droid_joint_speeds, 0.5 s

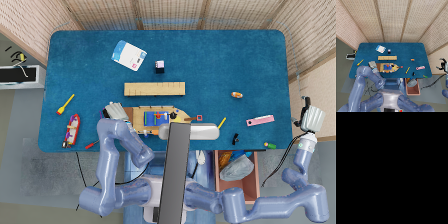R joints 10 -36 7 -99 -57 68 5, 399 -550 299, 48 39 -78, 87 -24 42, 91, tips -38 60 138, -35 168 131, -28 83 92, -42 84 79, -72 97 93. L joints -100 -95 -7 -114 -55 111 42, 340 275 176, -11 21 -97, 91 42 -1, 57, tips 19 69 128, 16 146 128, 15 85 84, 29 85 71, 58 99 87. Camera 167 9 1422, 17 1 -99, 6 -100 0

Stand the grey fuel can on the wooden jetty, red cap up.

[0.00, 0.00, 0.00, 0.00, 0.00, 0.00, 0.00, 0.00, 0.000, 0.000, 0.000, 0.000, 0.000, 0.000, 0.000, 0.000, 0.000, 0.000, 0.000, 0.000, 0.000, 0.000, 0.000, -0.07, -0.18, 0.18, 0.12, -0.04, -0.10, -0.16, 0.40, 0.000, 0.000, 0.000, 0.000, 0.000, 0.000, 0.000, 0.000, 0.000, 0.000, 0.000, 0.000, 0.000, 0.000, 0.000]
